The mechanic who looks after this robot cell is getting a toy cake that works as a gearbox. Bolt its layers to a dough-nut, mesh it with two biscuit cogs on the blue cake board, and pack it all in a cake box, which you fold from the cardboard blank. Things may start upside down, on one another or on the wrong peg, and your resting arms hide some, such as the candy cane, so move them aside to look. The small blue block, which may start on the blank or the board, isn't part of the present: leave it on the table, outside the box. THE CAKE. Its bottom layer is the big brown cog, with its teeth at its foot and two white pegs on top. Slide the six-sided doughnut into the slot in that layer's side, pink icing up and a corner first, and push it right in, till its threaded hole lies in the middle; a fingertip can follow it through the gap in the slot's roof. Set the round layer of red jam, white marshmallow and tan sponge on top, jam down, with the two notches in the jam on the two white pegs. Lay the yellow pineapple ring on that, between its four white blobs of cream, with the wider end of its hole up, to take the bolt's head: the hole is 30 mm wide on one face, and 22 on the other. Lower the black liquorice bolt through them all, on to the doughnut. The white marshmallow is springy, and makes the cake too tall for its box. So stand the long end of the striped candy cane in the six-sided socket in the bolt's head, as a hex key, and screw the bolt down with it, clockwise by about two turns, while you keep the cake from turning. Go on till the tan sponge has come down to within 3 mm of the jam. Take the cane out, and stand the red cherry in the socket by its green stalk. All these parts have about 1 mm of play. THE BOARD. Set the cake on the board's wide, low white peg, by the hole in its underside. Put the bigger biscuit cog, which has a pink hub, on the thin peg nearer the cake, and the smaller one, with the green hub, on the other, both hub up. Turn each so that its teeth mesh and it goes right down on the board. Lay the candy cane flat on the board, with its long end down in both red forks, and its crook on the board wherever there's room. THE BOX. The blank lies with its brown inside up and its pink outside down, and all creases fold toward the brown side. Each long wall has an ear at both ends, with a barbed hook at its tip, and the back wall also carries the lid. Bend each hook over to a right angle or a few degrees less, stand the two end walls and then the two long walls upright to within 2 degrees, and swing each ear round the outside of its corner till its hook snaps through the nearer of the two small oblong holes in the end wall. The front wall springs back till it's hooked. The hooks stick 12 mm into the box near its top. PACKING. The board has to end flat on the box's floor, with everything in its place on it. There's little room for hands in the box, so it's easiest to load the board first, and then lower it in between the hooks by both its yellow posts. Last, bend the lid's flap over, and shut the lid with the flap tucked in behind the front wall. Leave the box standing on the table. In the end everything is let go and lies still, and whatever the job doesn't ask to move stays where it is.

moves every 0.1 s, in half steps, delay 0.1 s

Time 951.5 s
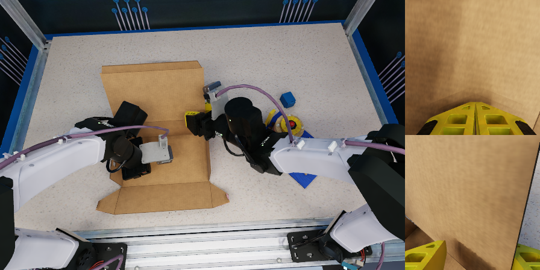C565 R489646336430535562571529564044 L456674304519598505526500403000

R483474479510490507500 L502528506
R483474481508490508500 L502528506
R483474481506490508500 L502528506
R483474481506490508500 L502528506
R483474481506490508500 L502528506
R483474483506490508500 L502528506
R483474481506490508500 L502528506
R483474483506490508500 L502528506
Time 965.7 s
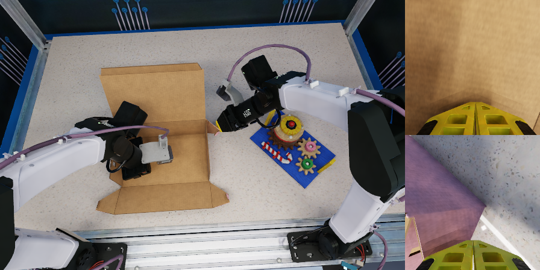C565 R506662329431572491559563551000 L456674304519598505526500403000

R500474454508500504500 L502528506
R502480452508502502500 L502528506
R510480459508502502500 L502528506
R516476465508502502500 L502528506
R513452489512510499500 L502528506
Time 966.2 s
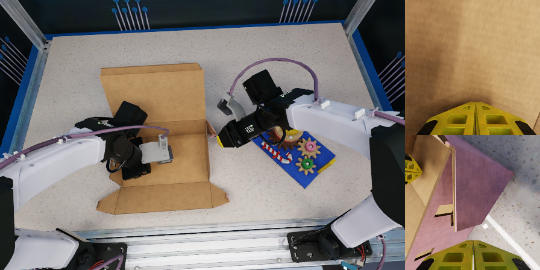C565 R507661318431571490558563552000 L456674304519598505526500403000

R506432504514516499500 L502528506
R499426512518524495500 L502528506
R495430514518530493500 L502528506
R495450518521546487500 L502528506
R497462526525558487500 L502528506
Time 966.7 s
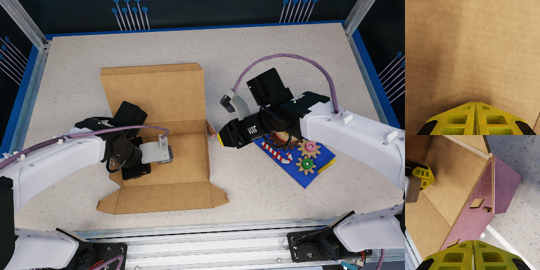C565 R506651316431572502563559551000 L456674304519598505526500403000

R498474532531570484500 L502528506
R498478542533576486500 L502528506
R499474552537580488500 L502528506
R501470558542582490500 L502528506
R505464562544586490500 L502528506
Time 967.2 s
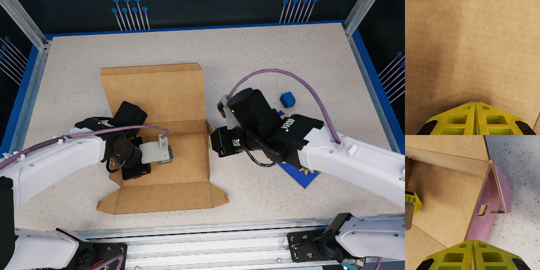C565 R502650315445578531583544535000 L456674304519598505526500403000

R509462560546586490500 L502528506
R515466557536568494500 L502528506
R515466553528548499500 L502528506
R515460549522534503500 L502528506
R508460540518522505500 L502528506
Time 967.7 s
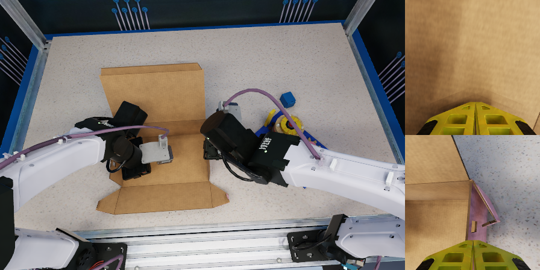C565 R502650318466575557594533513000 L456674304519598505526500403000

R504464536516518505500 L502528506
R504468532514514505500 L502528506
R502468530514512503500 L502528506
R502468530514512503500 L502528506
R501468528514512503500 L502528506
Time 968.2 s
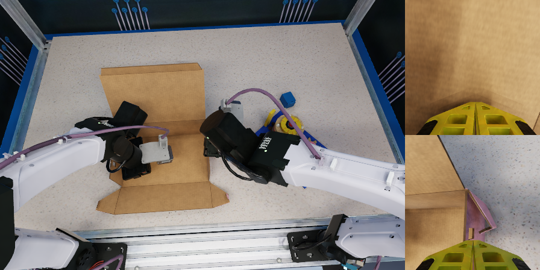C565 R502649319468574559594533510000 L456674304519598505526500403000

R502468530514512503500 L502528506
R501470528514510503500 L502528506
R501470528512510503500 L502528506
R501470528512510503500 L502528506
R501470528512510503500 L502528506
R499470526512510503500 L502528506
R499470526512510503500 L502528506
R499474522512508503500 L502528506
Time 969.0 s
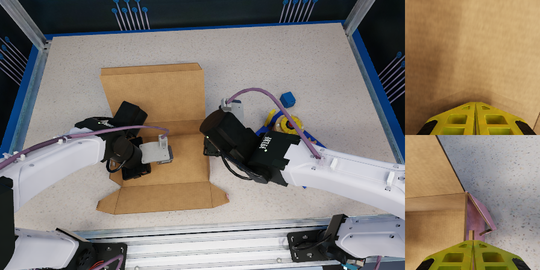C565 R502648320468573561594533509000 L456674304519598505526500403000

R501478520510508503500 L502528506
R501480520510508503500 L502528506
R501482518508508502500 L502528506
R501482518508508502500 L502528506
R503482518508508502500 L502528506
R503482518508506502500 L502528506
R503482518508506502500 L502528506
R501482516508506502500 L502528506
R501474520512508503500 L502528506
R499468524514510503500 L502528506
R501468526514510503500 L502528506
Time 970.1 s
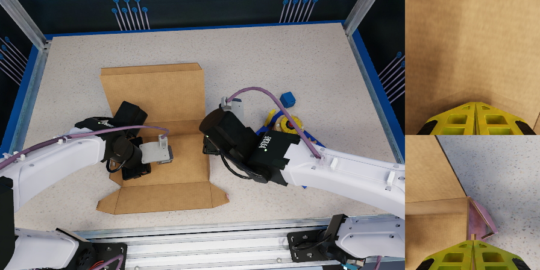C565 R502648321469572562594533508000 L456674304519598505526500403000

R501470524512510503500 L502528506
R501480518508506504500 L502528506
R501490510504504502500 L502528506
R501490510 L502528506
R501490510 L502528506
R501488510504504502500 L502528506
R501488510 L502528506
R501488510 L502528506
R501488510 L502528506
R501490510 L502528506
R498490508 L502528506
R498488508 L502528506
R498490508 L502528506
R501490510 L502528506
R500490508 L502528506
R500490508 L502528506
R500490508 L502528506
R500490508 L502528506
R500490508 L502528506
R498490508 L502528506
R500492508 L502528506
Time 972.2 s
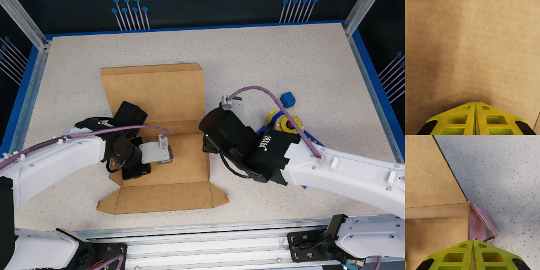C565 R502646321469571564594534508000 L456674304519598505526500403000

R500494506 L502528506
R500496504 L502528506
R500498504 L502528506
R500498504 L502528506
R500498504 L502528506
R502498504 L502528506
R500498504 L502528506
R501500518502502500540 L502528506
R500502532502502500540 L502528506
R498510542502504500532 L502528506
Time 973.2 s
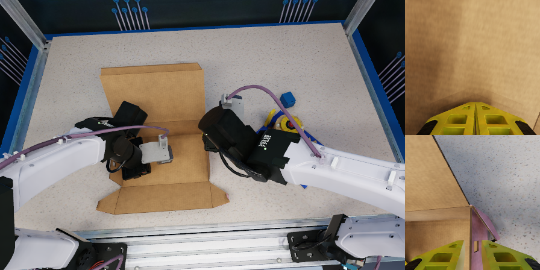C565 R502646323470570565594534507026 L456674304519598505526500403000

R498518542500502500508 L502528506
R498518530 L502528506
R495518518 L502528506
R492518508500494502500 L502528506
R492522502500492502500 L502528506
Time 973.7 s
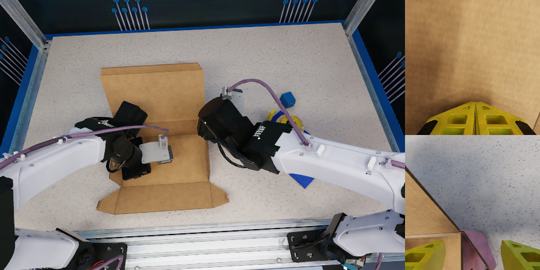C565 R503648329473570566594534503046 L456674304519598505526500403000

R496524498498494500500 L502528506
R500532494496494498500 L502528506
R504540492496494496500 L502528506
R507546490494494494500 L502528506
R507544490494494494500 L502528506
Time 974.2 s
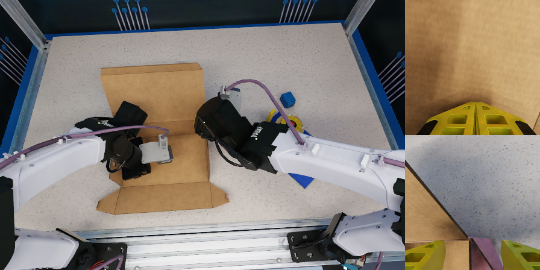C565 R501649331471567568593536504046 L456674304519598505526500403000

R507536490494494494500 L502528506
R507530490496494496500 L502528506
R507528490496494494500 L502528506
R507528490494494494500 L502528506
R507526490494494494500 L502528506
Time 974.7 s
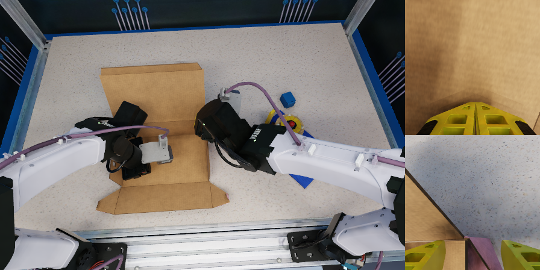C565 R501650331471567568593536504046 L456674304519598505526500403000

R507528490494494494500 L502528506
R507528490494494494500 L502528506
R507526490494494494500 L502528506
R507526490494494494500 L502528506
R507526490494494494500 L502528506
R507526490494494494500 L502528506
R507526490494494494500 L502528506
R507526490494494494500 L502528506
R508520492496496496500 L502528506
R504510496 L502528506
R502504498 L502528506
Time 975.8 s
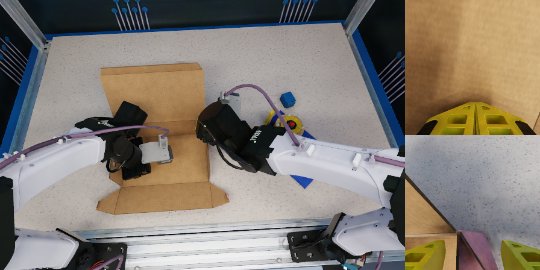C565 R501653330471569566594534505046 L456674304519598505526500403000

L502528506
L502528506
R492502498 L502528506
R484502499 L502528506
R480502499 L502528506
R476498495 L502528506
R472488495 L502528506
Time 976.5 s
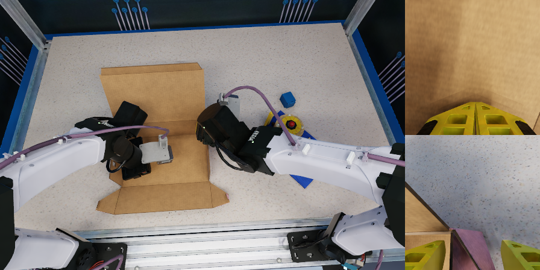C565 R502656329472571565594533505046 L456674304519598505526500403000

R472482497504500506500 L502528506
R468480498504500506500 L502528506
R468480498504502506500 L502528506
R470480498504502506500 L502528506
R476480499506504506500 L502528506
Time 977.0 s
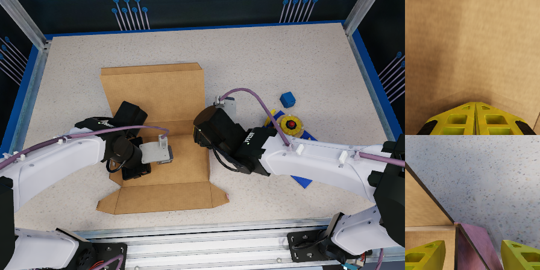C565 R500657328472572564595532506046 L456674304519598505526500403000

R480478501504504506500 L502528506
R480478501504504506500 L502528506
R478478501504502506500 L502528506
R478478501504502506500 L502528506
R478478501504502506500 L502528506
R478478501504502506500 L502528506
R478478501504502506500 L502528506
R478478501504502506500 L502528506
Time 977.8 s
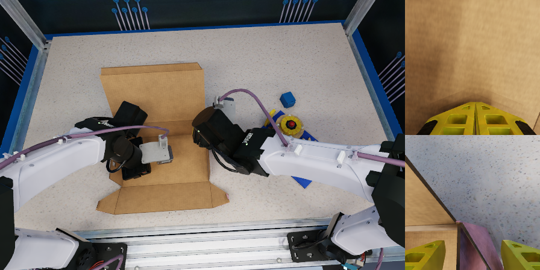C565 R499657328472572564595532506046 L456674304519598505526500403000

R482480501504502506500 L502528506
R490484503 L502528506
R498492502 L502528506
R500494502 L502528506
R500494502 L502528506
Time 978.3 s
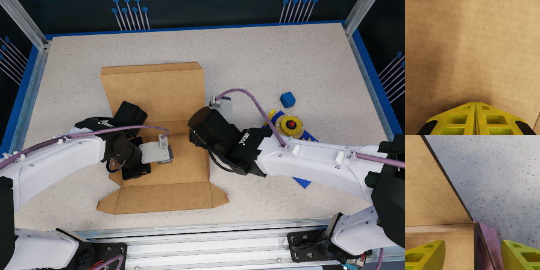C565 R497656328471570565594534506046 L456674304519598505526500403000

R500494502 L502528506
R500494502 L502528506
R500494502 L502528506
R500494502 L502528506
R498494500 L502528506
R498494500 L502528506
R498496500 L502528506
R498496500 L502528506
R498496500 L502528506
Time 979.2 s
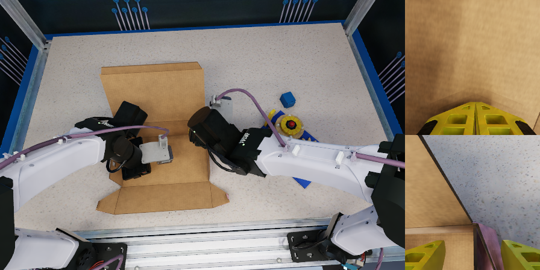C565 R497655328471570566594534505046 L456674304519598505526500403000

R498496500 L502528506
R498496500 L502528506
R504500502500500500460 L502528506
R508504504500500500460 L502528506
R510504503500500500474 L502528506
R504504502500498506491 L500528504
R504504502500498506491 L500528504
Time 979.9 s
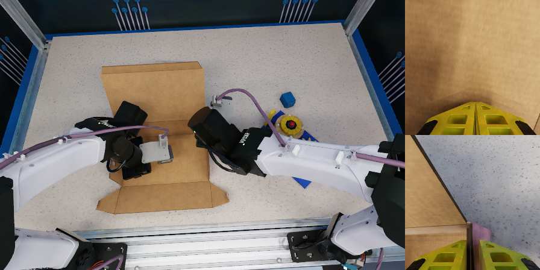C565 R498656329474570566595531505010 L456674305519598506525501403000

R504504502498498506491 L500528504
R502504500498498506492 L500528504
R502504500498498506492 L500528504
R500504498498498506492 L500528504
R500504498498498506492 L500528504
R500504498498498506492 L500528504
R502504500498498506492 L500528504
R502504500498498506492 L500528504
R500504498498498506492 L500528504
R500504498498498506492 L500528504
R500504498498498506492 L500528504
R500504498498498506492 L500528504
R500504498498498506492 L500528504
R500504498498498506492 L500528504
L500528504
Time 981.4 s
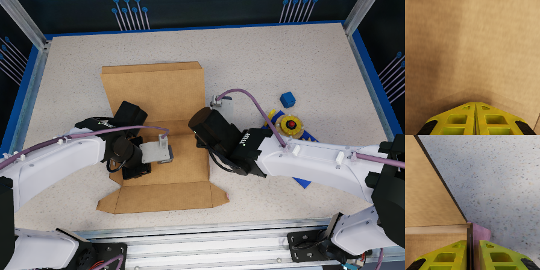C565 R498656329473570566595531506009 L456674305519598506525501403000

L500528504
R502504500 L500528504
L500528504
L500528504
L500528504
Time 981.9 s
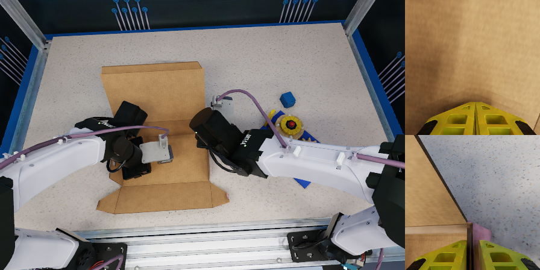C565 R498656329472569567595532507009 L456674305519598506525501403000

L500528504
R502504498496500502536 L500514504
R502504498496500502536 L500498504
R502504498498500500526 L500486504
R508504498502500492500 L500476502
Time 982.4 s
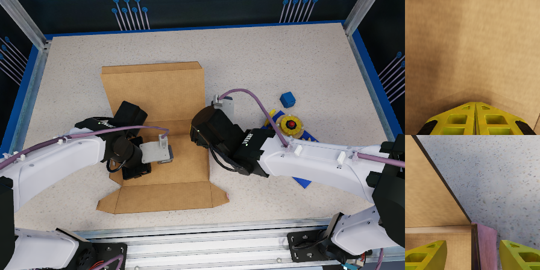C565 R497656329468569565593537506043 L456674305519598506525501403000

R512504497501502490500 L502448506
R516504497503502488500 L502420504
R517478489503502486500 L500400504
R517452479503502486500 L496394498
R500440466503488478500 L486406491
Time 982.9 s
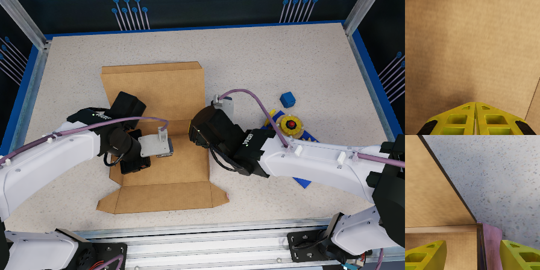C565 R496655328466568565591540506044 L457665307520598508525502403000

R484438461504476470500 L475418485494500502500
R449466448506448454500 L451428486480482491500
R433498437507428438500 L431434489467462478500
R420534432508412427500 L408448495454446466500
R416568430510404421500 L403466491446442461500
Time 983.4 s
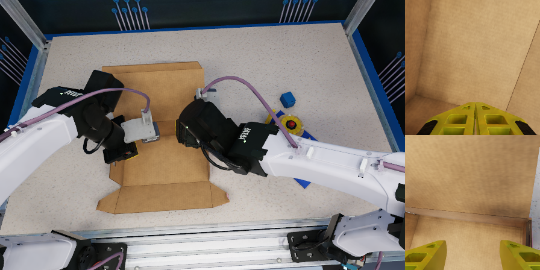C565 R488643324458568561591536522044 L452653308524597505533497406000

R437596439508414427500 L409488487449442450500
R455600448509426439500 L417498484457440442500
R480598463508450456500 L431498485467438438500
R489592475508468468500 L441502491471436433500
R493592482509480478500 L468504492477454445500
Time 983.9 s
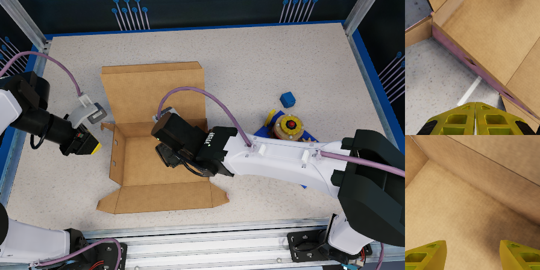C565 R474657315455579542577510563044 L427652311553585501566460437000

R499604484507486480500 L487504489482468457500
R503584486505490480500 L511500485486484471500
R503554488507490482500 L523498483489492479500
R501526490507490486500 L527500483489496485500
R503522490507492486500 L527504485489496489500
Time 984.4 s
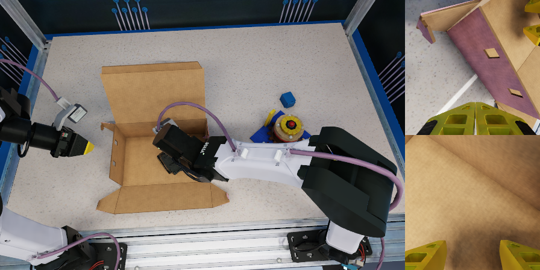C565 R473668314456580541575507566044 L423654311567574507567444451000

R507526486505492482500 L519502487492496490500
R511528485505492482500 L516500491494496492500
R511528485505492480500 L508496496496494494500
R511528485505492480500 L508494498496494494500
R511528485505492480500 L506494496494494496500
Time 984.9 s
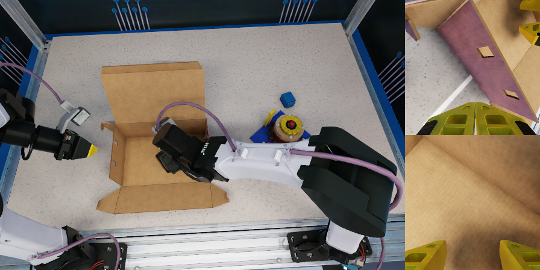C565 R472668315454579542574508566044 L425655310568573505565442451000

R511528485505492480500 L506494496494494496500
R511528485505492480500 L506494496494494496500
R511528485505492480500 L506494496496496496500
R511528485505492480500 L506494496496496496500
R513528487503494482500 L506494496496496496500
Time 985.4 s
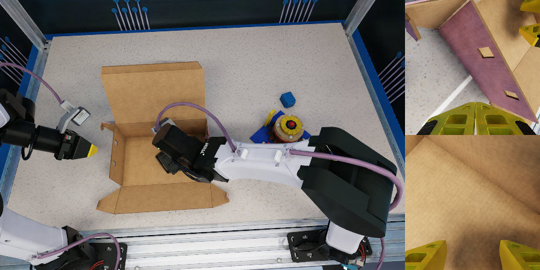C565 R472668314454579541573507568044 L425655310568573506566442452000

R516524493503498484500 L506494496496496496500
R516514501503502488500 L506494496496496496500
R514510503503502490500 L506494496496496496500
R514510503501502490500 L506494496496496496500
R514510501501502490500 L506494496496496496500
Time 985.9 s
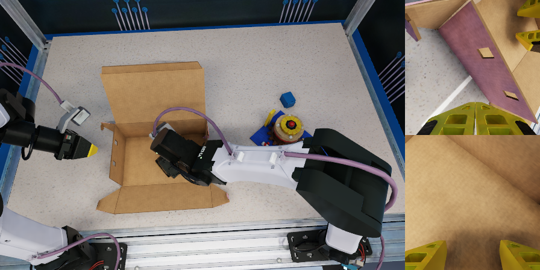C565 R472670313456580541571504570044 L425655310569572506566441453000

R514510501501502490500 L504496496
R512508501502504492500 L504496496
R512508501502504492500 L504496494
R512508501502504492500 L504496494
R512508501502504492500 L504496496
R512508501500504492500 L502496496
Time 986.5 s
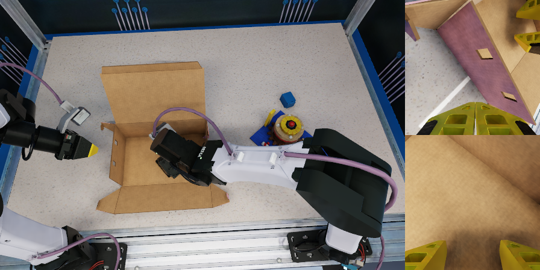C565 R472670312456580541571503570044 L426655310569572506566440454000

R510508501500502494500 L502496496
R508506502500502494500 L502496496
R508506504 L502496496
R508506504 L502496496
R506504504500502496460 L502496496
R506504504500502496460 L502496496
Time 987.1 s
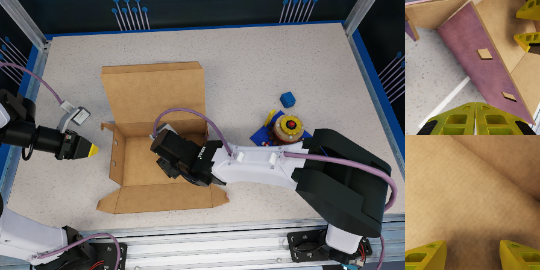C565 R473671312458581541572502570034 L426655310569572506566440454000

R506504504500502496477 L502496496
R506504504 L502496496
R506504504 L502496496
R506504504 L502496496
R504510504 L502496498
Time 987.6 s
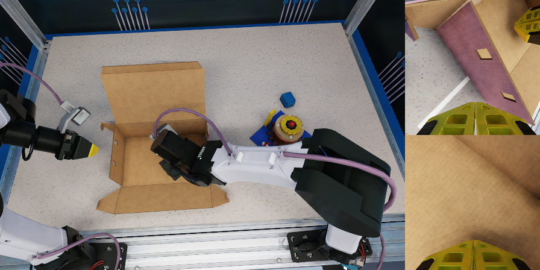C565 R473671312458581541572502570000 L426655310570572506566440454000

R502516504
R500522504
R500526506
R498526506
R500536504
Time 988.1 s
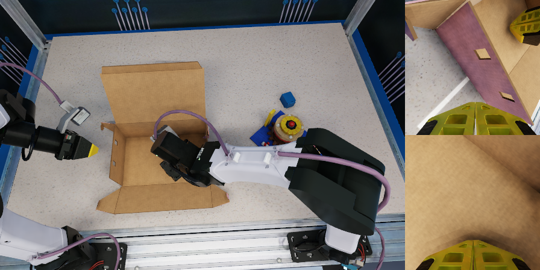C565 R473673312459582541572501570000 L426655310570572506566440454000

R504536502
R510536497
R514536495498500494500
R518536493498500492500
R518536493496500492500
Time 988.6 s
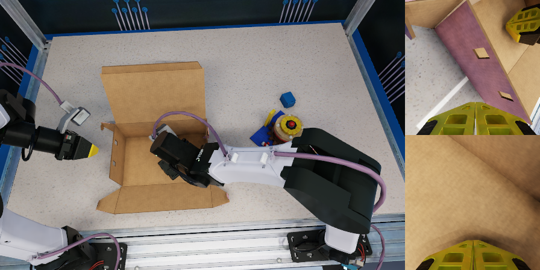C565 R471673314457579543572502569000 L426655309570571506566440455000

R518536493496500492500
R518536493496500492500
R518536493496500492500
R518536493496500492500 L516506501
R518536493496500492500 L534512502
R518536493496500492500 L546516502
R518536493496500492500 L545520510
R518536493496500492500 L531516518508496502500
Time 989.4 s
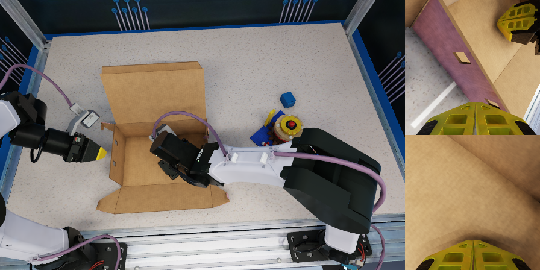C565 R471673314457579543572502569000 L433655307571571501564437456000

R518536493496500492500 L521510521510494499500
R518536493496500492500 L515506523510494499500
R518536491496500492500 L519504521510496497500
R520536491495500490500 L500492534510498497500
R520534491495500490500 L476482545510498499500
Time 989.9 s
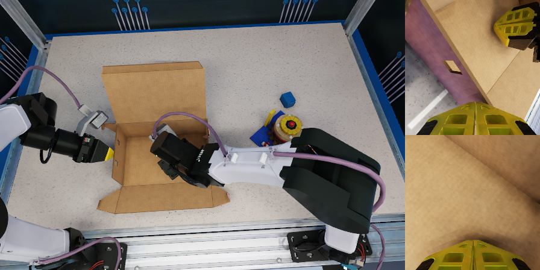C565 R471673314456578544572502569000 L437656307570571502565437457000

R521536489493500488500 L455470558510498499500
R521534489493500488500 L443470559506500500500
R521534489493500488500 L445480551
R521536489493500488500 L452488544498504500500
R521536489493500488500 L468496550
